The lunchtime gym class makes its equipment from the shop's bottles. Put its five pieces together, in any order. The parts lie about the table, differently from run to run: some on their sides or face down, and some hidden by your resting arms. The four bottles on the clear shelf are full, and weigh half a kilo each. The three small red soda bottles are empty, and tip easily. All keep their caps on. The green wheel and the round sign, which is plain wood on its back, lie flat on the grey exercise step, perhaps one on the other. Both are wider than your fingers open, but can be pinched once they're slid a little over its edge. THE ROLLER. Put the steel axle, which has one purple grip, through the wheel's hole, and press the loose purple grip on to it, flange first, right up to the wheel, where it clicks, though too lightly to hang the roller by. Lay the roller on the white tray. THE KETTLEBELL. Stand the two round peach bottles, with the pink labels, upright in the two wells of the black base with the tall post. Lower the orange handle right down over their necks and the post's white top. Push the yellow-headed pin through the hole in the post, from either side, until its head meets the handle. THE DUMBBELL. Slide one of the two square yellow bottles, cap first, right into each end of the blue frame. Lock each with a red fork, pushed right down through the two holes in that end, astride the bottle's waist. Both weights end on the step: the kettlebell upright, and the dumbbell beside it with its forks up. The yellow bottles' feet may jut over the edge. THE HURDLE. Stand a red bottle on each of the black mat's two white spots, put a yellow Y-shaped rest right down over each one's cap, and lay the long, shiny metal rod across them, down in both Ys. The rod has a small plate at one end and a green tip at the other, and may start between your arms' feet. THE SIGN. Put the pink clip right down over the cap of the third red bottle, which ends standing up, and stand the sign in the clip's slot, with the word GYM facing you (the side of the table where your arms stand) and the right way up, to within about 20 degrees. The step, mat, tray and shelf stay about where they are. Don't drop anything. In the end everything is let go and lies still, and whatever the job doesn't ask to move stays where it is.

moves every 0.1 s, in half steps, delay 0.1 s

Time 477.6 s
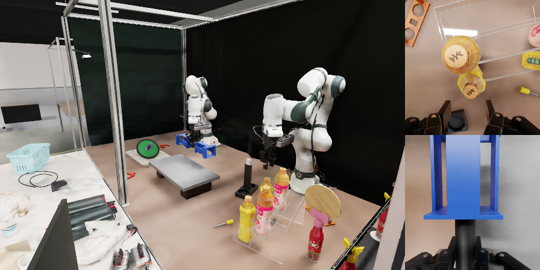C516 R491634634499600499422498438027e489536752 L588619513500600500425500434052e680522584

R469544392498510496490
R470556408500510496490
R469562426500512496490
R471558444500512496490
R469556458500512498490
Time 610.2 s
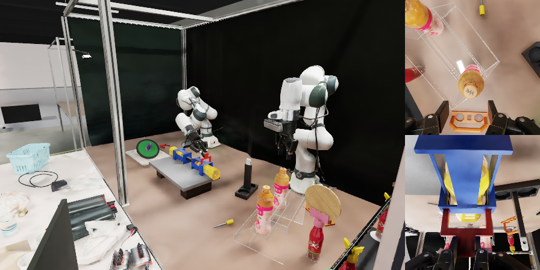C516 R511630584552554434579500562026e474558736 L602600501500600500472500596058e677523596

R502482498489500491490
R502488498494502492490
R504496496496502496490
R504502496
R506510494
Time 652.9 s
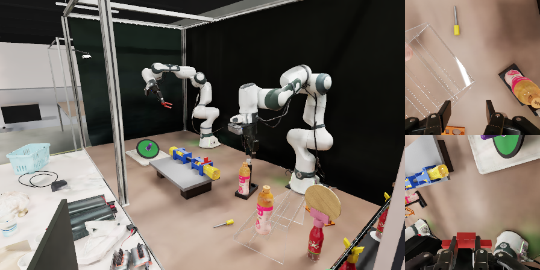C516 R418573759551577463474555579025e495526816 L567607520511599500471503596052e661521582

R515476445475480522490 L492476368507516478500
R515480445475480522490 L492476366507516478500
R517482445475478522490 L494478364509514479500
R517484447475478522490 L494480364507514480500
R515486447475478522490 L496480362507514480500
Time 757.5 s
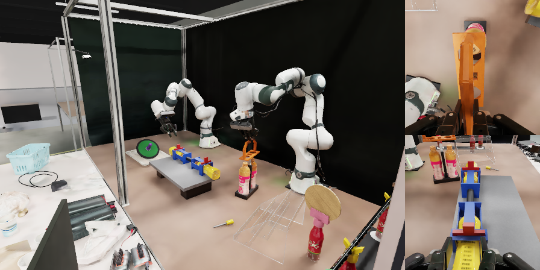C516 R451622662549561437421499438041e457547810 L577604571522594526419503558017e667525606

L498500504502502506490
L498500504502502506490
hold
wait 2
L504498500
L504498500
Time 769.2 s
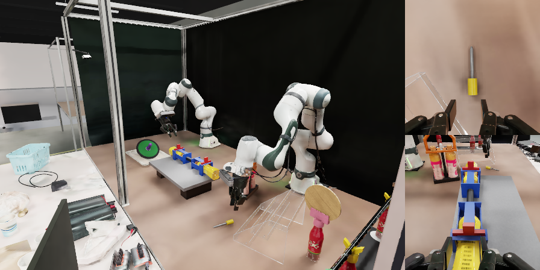C516 R451622662549561437421499438041e457547810 L544664495483599496468498595038e640533543

L492522506
L492518506
L492512506
L492506506
L492502506
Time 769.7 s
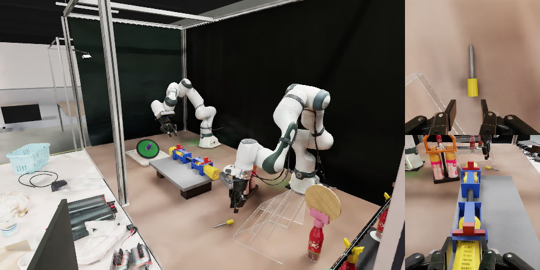C516 R451622662549561437421499438041e457547810 L544668495483599496469498595038e638534541

L490500507
L493500508
L496500506
hold
hold
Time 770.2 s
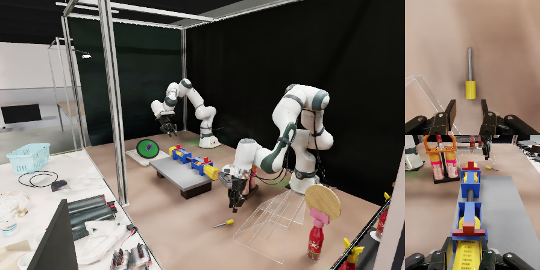C516 R451622662549561437421499438041e457547810 L543668495483598495468499595038e638534542

hold
hold
hold
L502500504
L502500504
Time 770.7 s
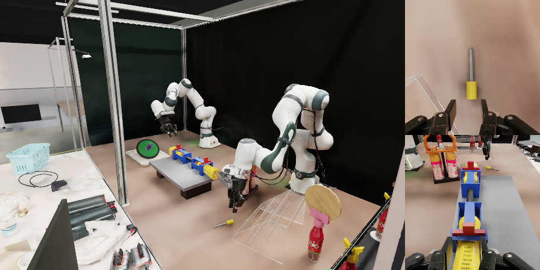C516 R451622662549561437421499438041e457547810 L543668495483598494467500595038e638534542

L504500502
L504500502
hold
L500520500
L496542498
L490560499
L486570499
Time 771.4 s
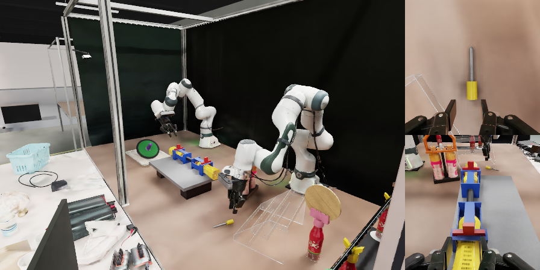C516 R451622662549561437421499438041e457547810 L543670495483598493467501595038e637535541

L486558499
L484548495
L481536489
L481528487
L481524487
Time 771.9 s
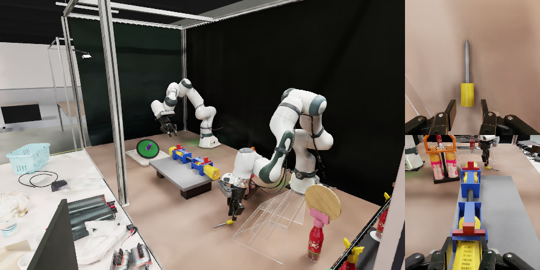C516 R451622662549561437421499438041e457547810 L542680496483598494468500595038e632540536

L483522489
L483522489
L485518489
L485518489
L485518489
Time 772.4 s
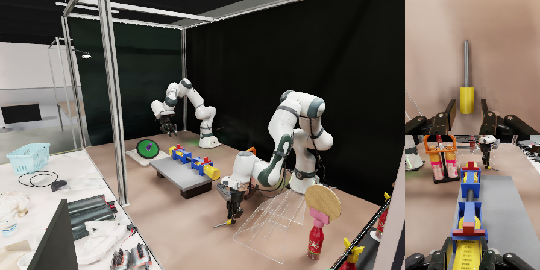C516 R451622662549561437421499438041e457547810 L541684496483598494468500595038e630542535

L487514491
L487510491
L487504491
L489502491
L489500491
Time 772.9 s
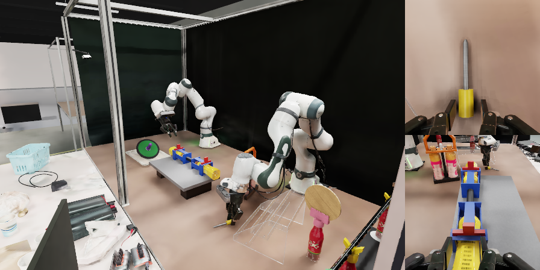C516 R451622662549561437421499438041e457547810 L541686496483598494468500595038e629544534

L489500491
L489500491
L489500491
L491502491
L491502491
L492502493
L494502494
L494502494
L494502494
L494502494
L496502494
L496502496
L496502496
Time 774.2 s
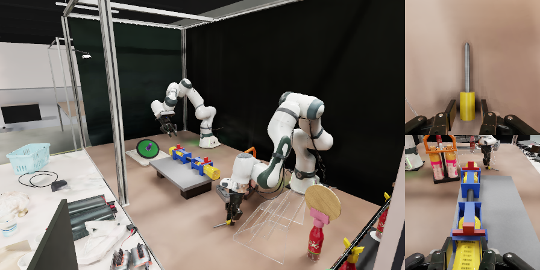C516 R451622662549561437421499438041e457547810 L540686495483598494467500595038e629544534

L498502496
L498502496
L498502496
L498502496
L498502496
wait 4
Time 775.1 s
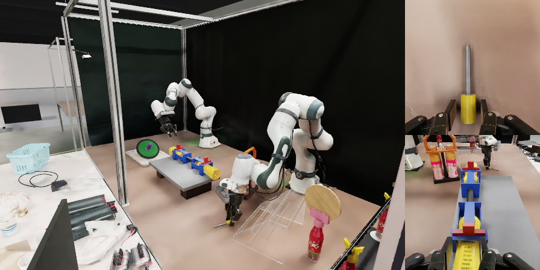C516 R451622662549561437421499438041e457547810 L539686494482598494467500595038e629544533

hold
hold
L502498502500502498462
L502498502500502500462
L500490502500500500463
L500484502500500500477
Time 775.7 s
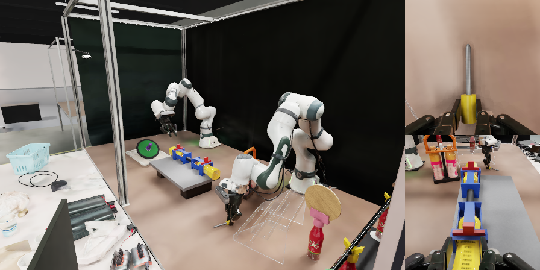C516 R451622662549561437421499438041e457547810 L540687494483598494468500595022e628545533

L500472502500500500480
L502460502500500500480
L502436506500500500480
L506416508
L510398507
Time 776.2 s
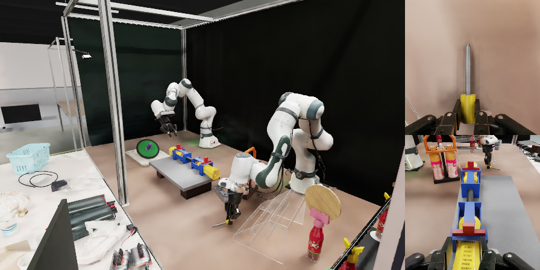C516 R451622662549561437421499438041e457547810 L538684493483598494468501595020e629544534

L515388509
L517412511
L521442515
L521470517504504500490
L521486521506504502490
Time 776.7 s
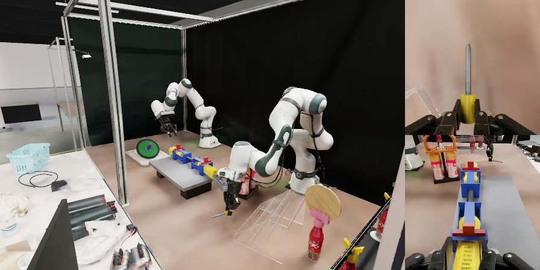C516 R451622662549561437421499438041e457547810 L537670492484598491466503594020e634538538

L521490521506504502490
L519488521506504502490
L517488519506504502490
L517486519504504502490
L517486519504506502490
L517486519504506502490
L517486519504504502490
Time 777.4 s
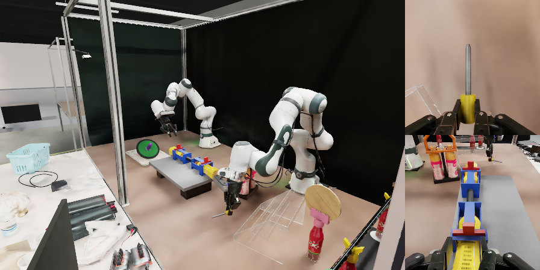C516 R451622662549561437421499438041e457547810 L538670492484598492466502594020e634538538

L517486519504504502490
L517486519504504502490
L517486519504504502490
L517486519504504502490
L521444523508508500490
L528400524510510499490
L535362522512514495490
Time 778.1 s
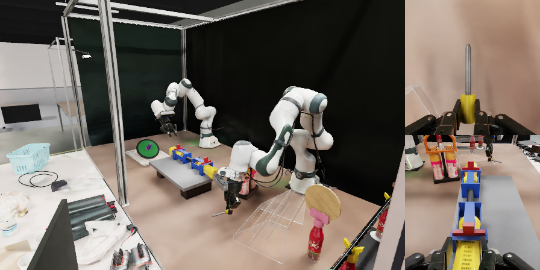C516 R451622662549561437421499438041e457547810 L538668494484599495468499595020e635536540

L541342522510518493490
L548340525513522491490
L544344529515526491490
L552360539522530493490
L561376546526532494490
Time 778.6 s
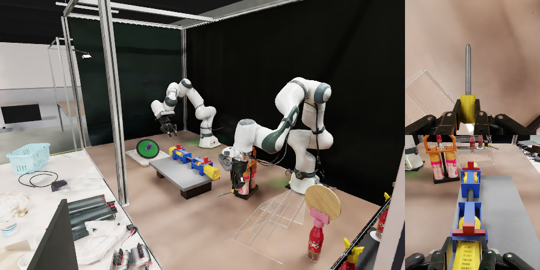C516 R451622662549561437421499438041e457547810 L546642499490599506479492597020e645527552

L567406550528532496490
L567428550528530496490
L557448545524526499490
L557460547524526501490
L559466549526528502490
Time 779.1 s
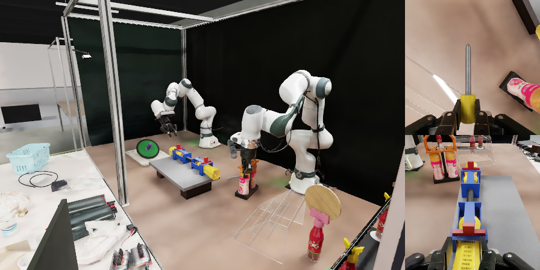C516 R451622662549561437421499438041e457547810 L559627509499597524497476597020e650523563

L553472541522524503490
L559476541524522505490
L567480546526524504490
L561484542522520505490
L565488544522520505490
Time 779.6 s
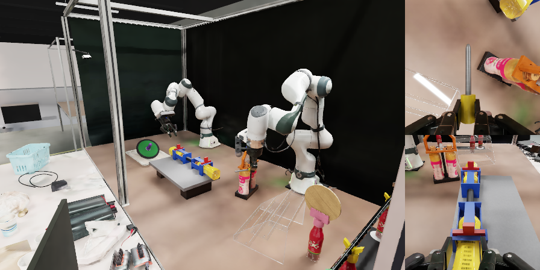C516 R451622662549561437421500438041e457547810 L571624518507591540512459591020e652522566

L569488550524522507490
L565490548522520507490
L569490550523518509490
L571492552523518509490
L575492554523518509490
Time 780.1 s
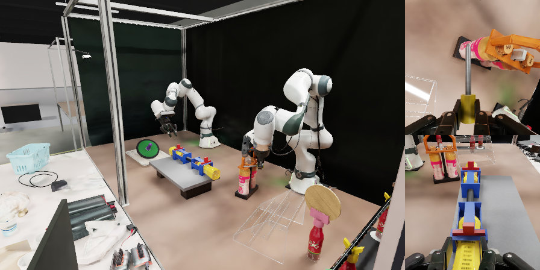C516 R451622662549561437421500438041e457547810 L583623527514584553523445580020e653522569

L578494557521516511490
L578496557521514511490
L578496559519512511490e529494554
L578502559517510511490
L574508562515510511490
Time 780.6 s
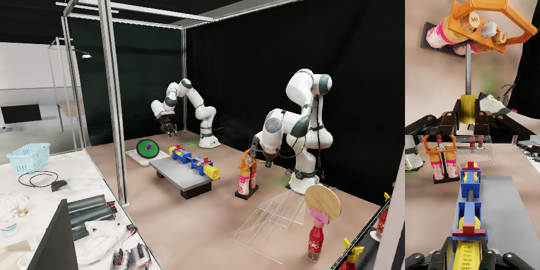C516 R451622662549561437421500438041e457547810 L598624537520575563532434568020e655521574

L570512564513510511490
L548536559513508511490
L525552551511506511490
L506550536507504510490
L484548527505502510490
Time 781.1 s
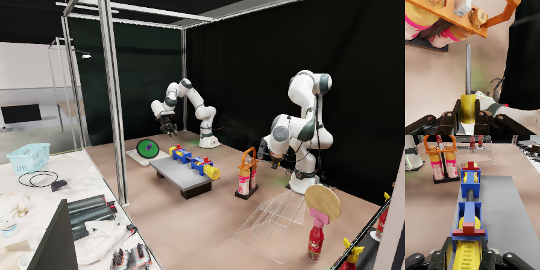C516 R451622662549561437421500438041e457547810 L610629547523569569537428559020e658521579

L467540522503502510490
L461534516502502508490
L459528517502502508490
L459524515502500506490
L463520510502500506490
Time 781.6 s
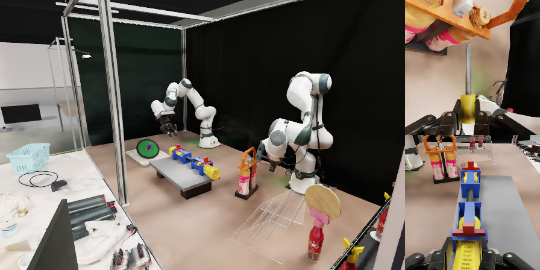C516 R451622662549561437421500438041e457547810 L608634551523569569539429558020e658521579

L464518508
L464516508
L463516510
L466516508
L466516508
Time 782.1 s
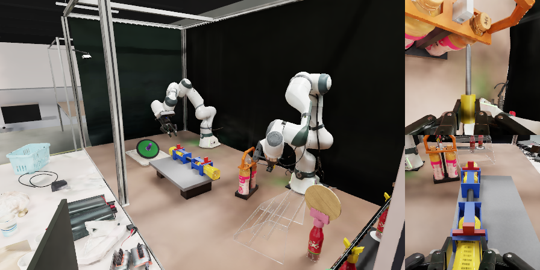C516 R451622662549561437421500438041e457547810 L606635553523568569541429557020e657521578

L464516508
L468514506
L470512504
L474512502500494502490
L474510502500494502490
